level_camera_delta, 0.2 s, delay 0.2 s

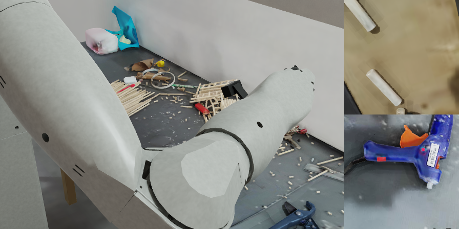R 148 544 838, -40 82 41, 71 0 71, 46. L -198 691 992, 1 100 -6, -96 -1 -28, 15. Camera 703, 0 49 87, 100 0 0

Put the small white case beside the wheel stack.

R498503499500500500501 L502463505500500500501
